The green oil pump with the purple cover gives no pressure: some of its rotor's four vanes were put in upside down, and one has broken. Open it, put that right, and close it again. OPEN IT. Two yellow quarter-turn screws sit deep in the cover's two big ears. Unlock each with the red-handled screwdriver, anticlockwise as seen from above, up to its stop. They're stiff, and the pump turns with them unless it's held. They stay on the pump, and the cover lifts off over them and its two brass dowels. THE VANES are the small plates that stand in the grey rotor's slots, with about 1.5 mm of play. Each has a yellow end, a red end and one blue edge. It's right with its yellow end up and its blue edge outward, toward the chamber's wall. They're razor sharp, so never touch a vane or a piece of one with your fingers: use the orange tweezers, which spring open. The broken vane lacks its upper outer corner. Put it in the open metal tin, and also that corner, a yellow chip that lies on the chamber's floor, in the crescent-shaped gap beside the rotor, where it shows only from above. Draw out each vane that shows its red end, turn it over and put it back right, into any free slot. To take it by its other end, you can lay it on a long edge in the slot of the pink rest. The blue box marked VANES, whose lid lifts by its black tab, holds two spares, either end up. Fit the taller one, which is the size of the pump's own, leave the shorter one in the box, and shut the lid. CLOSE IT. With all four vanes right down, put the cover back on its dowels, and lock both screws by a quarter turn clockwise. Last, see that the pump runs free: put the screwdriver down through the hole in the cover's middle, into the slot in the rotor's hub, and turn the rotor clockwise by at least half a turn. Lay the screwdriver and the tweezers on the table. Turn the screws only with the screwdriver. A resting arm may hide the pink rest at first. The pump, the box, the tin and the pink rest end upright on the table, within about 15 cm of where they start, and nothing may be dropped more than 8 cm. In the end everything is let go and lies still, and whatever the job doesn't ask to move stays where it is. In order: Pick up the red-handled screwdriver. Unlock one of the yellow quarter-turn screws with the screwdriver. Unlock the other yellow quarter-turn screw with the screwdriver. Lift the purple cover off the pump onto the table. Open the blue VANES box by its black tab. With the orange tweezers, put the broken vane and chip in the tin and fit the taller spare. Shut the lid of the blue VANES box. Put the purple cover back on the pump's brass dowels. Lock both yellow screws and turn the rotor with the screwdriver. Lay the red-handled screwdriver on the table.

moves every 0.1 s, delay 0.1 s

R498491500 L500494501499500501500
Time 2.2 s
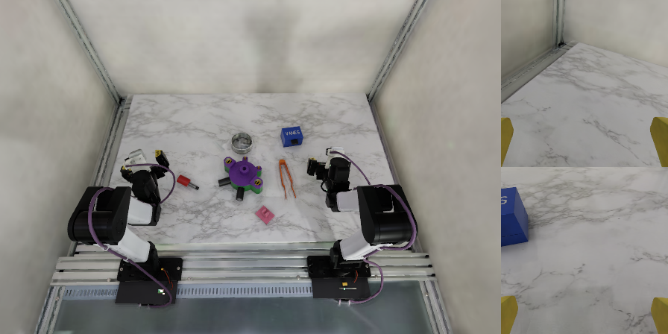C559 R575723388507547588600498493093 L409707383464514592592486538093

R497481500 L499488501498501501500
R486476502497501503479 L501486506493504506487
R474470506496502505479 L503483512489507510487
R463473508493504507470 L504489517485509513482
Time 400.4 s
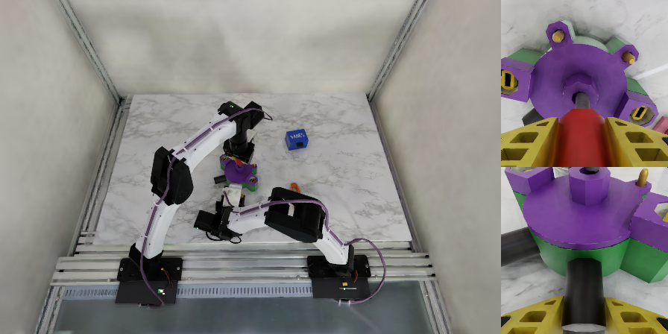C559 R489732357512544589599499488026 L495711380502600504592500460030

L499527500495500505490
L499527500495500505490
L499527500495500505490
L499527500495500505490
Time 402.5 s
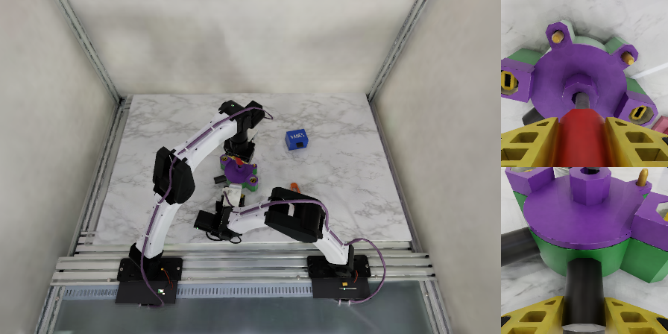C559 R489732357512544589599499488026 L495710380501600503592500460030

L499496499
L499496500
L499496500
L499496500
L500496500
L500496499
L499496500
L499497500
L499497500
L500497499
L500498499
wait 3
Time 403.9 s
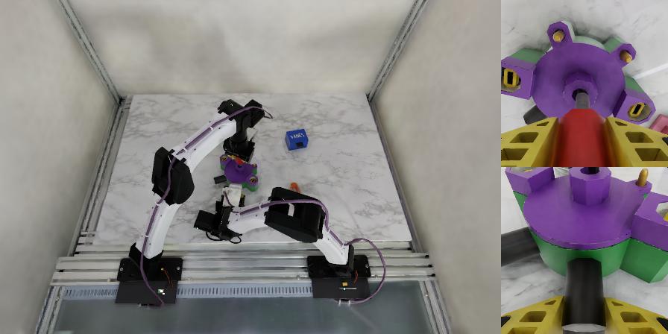C559 R489732357512544589599499488026 L495709380502600504592500460030

L500502500
hold
L499501499
L498500498
L498500498
L498500499
L498503498499500502490
L498508498498500502490
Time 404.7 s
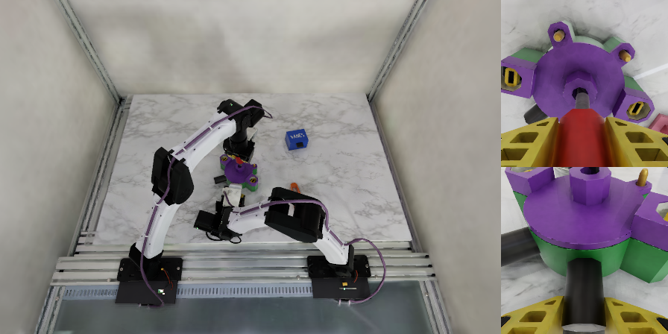C559 R489732357512544589599499488026 L495709380502600504592500460030

L498511498497500503490
L498513498496500503490
L498516498496500504490
L498519498495500504490
L498522498495500505490
L498525498494500505490
L498527498494500506490
L498530498493500506490
L498533498492500506490
L498533498492500507490
L498529498493500506490
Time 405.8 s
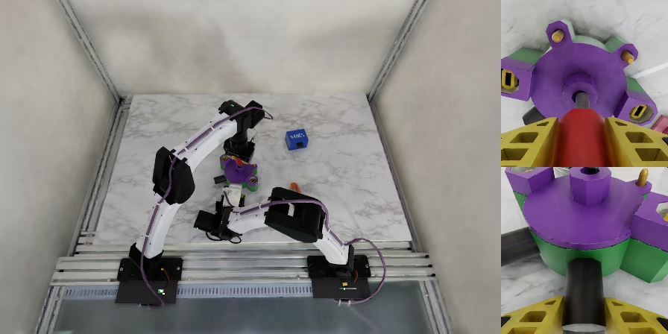C559 R489732357512544589599499488026 L495711380501600502592500460030

L498526498494500505490
L498526498494500505490
L498526497494500505490
L498526497494500505490
L498526497494500505490
L500500500500500500490
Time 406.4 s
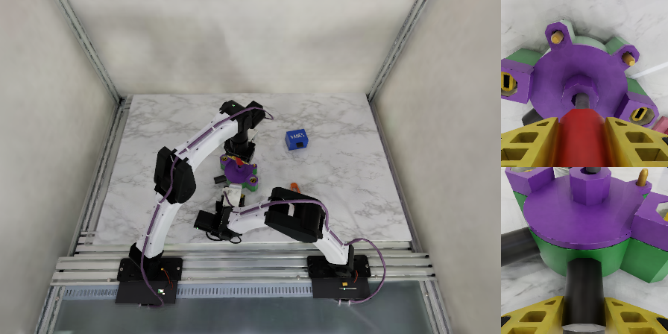C559 R489732357512544589599499488026 L495711380500600502592500460030

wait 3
L499498499
L497494498501500498490
L497495498
L498495498
L498495498
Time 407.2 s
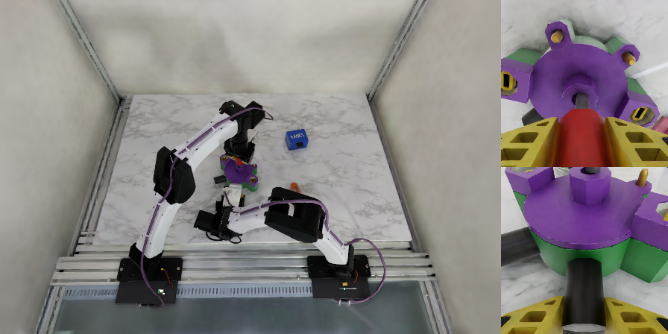C559 R489732357512544589599499488026 L495711380501600502592500460030

L499495499
L499495498
L499495498
L499495499
L499495499
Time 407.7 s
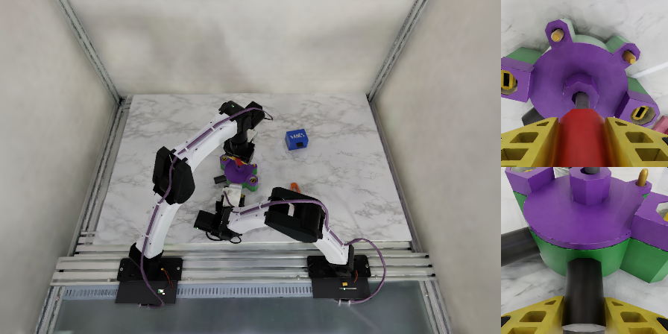C559 R489732357512544589599499488026 L495711379501600502592500460030

L500495500
L500495500
L501495501
L501496501
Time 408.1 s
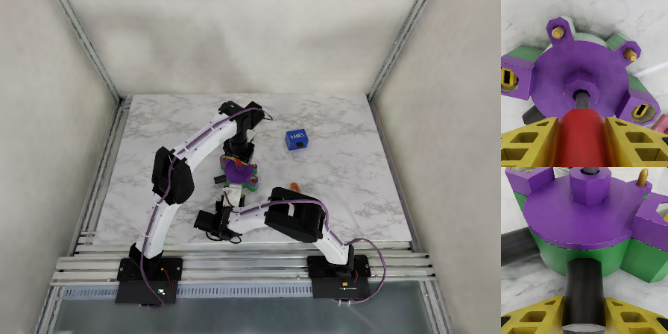C559 R489732357512544589599499488026 L495711379501600503592500460030

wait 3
L500499501
L500499502
hold
hold
L500502502500500501490
L500505502
L499508501499500502490
L499512500498500503490
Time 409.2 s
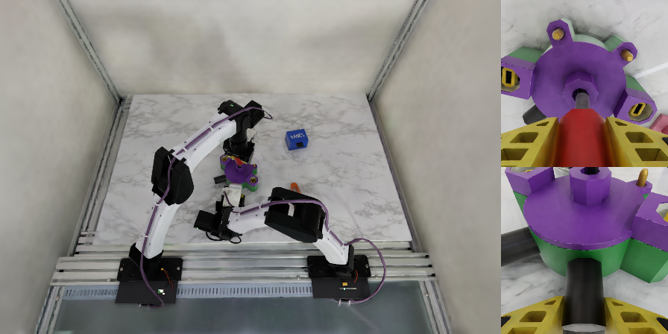C559 R489732357512544589599499488026 L495710379502600503592500460030

L499515500497500503490
L499516500497500503490
L499519500496500504490
L499522500496500504490
L499524500495500505490
L499527500495500505490
L499529500494500506490
L498530499494500506490
L498528499494500506490
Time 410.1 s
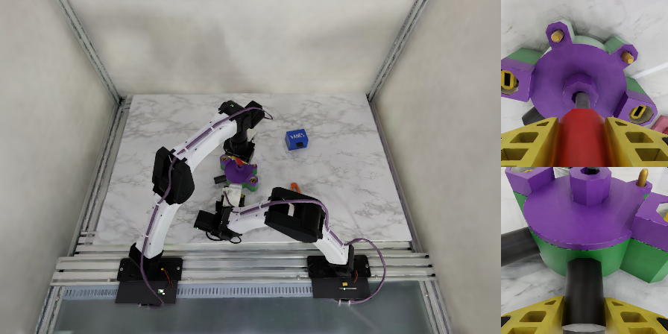C559 R489732357512544589599499488026 L495711380501600503592500460030

L497525499495500505490
L497525499495500505490
L497525499495500505490
L497525498495500505490
L497525498495500505490
L497525499495500505490
L500500500500500500490
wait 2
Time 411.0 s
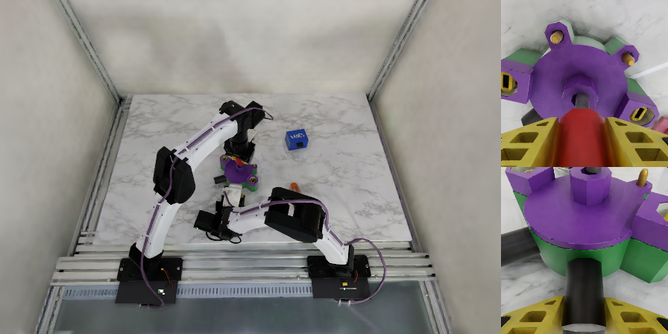C559 R489732357512544589599499488026 L495711380501600503592500460030

hold
L498498499
L497494499501500499490
L497494498
L497495499
L497495499
L497495498
L497495498
L497495499
L498495499
L498495499
L498495499
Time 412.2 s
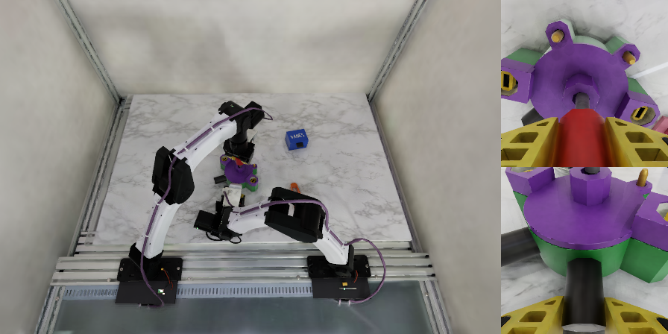C559 R489732357512544589599499488026 L495711379501600502592500460030

L499495500
L501494501
L501494500
L501496500
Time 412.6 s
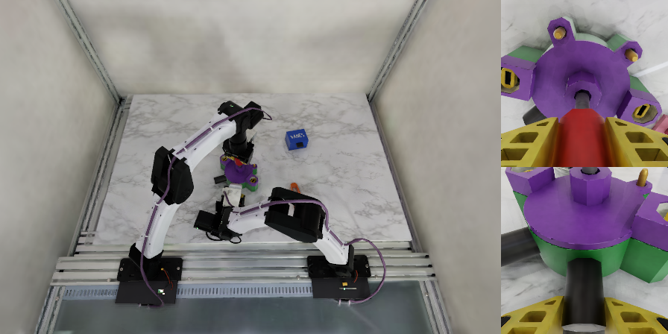C559 R489732357512544589599499488026 L495711379501600503592500460030

L501497500
hold
hold
hold
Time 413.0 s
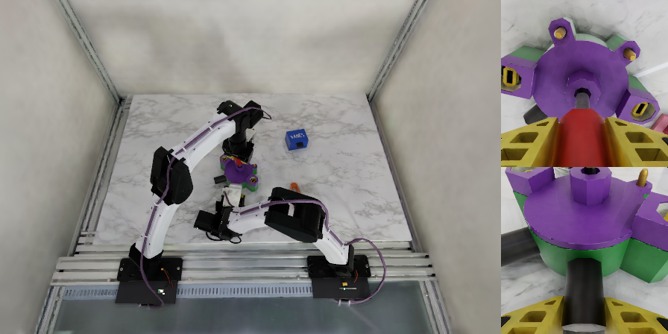C559 R489732357512544589599499488026 L495710379502600503592500460030

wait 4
L501503500499500500490
L501506500
L501508500498500501490
L501510500
L501513500497500502490
L501515500497500502490
L501518500496500503490
L501521500495500503490
L501523500495500504490
L500527500494500505490
L500530499493500505490
L499530499493500505490
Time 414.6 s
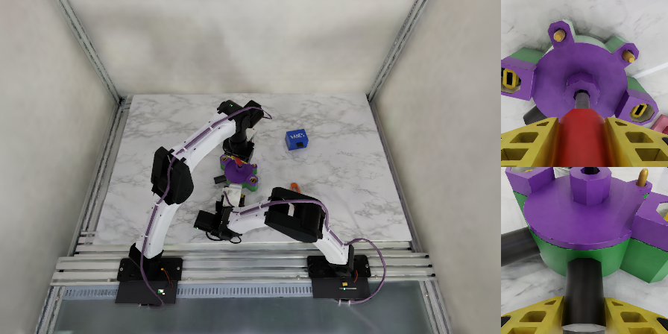C559 R489732357512544589599499488026 L495711380502600503592500460030

L499527498494500505490
L499524499495500504490
L499522499495500504490
L499522499495500504490
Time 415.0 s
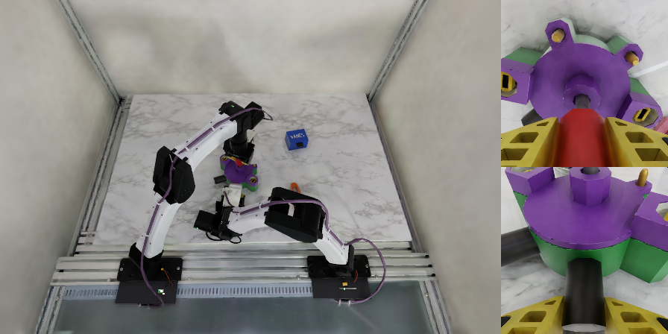C559 R489732357512544589599499488026 L495712380501600502592500460030

L499522499495500504490
L499522499495500504490
L499520498496500503490
L499512498497500502490
L499504499
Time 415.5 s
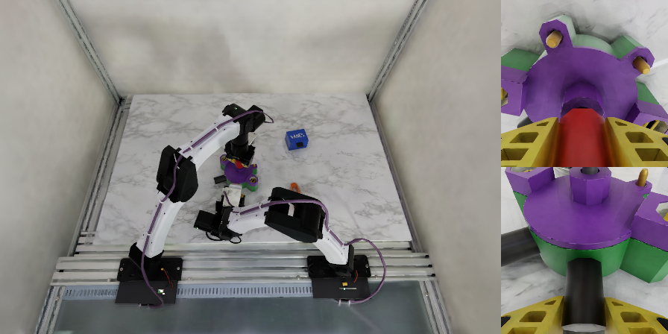C559 R489732357512544589599499488026 L495717379498600498592501460030

L499502499
L499502499
L499502499
L500502499
L499502499
L499502499
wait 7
L500500500
hold
hold
hold
L500500500500518500490
L500500500500536500490
L500500500500550499490
